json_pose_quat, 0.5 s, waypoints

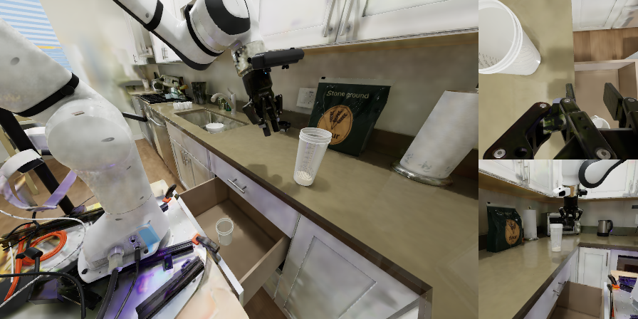R 384 -151 703, 9 -42 -90, -99 4 -12, 37. Camera 35 -418 855, 55 66 -51, 77 -64 0
{"arm": {"position": [0.384, -0.151, 0.703], "rotation": [0.113, 0.668, -0.711, 0.188], "gripper": 0.037}}

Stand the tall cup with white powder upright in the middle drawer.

{"arm": {"position": [0.445, -0.224, 0.752], "rotation": [0.116, 0.688, -0.701, 0.149]}}
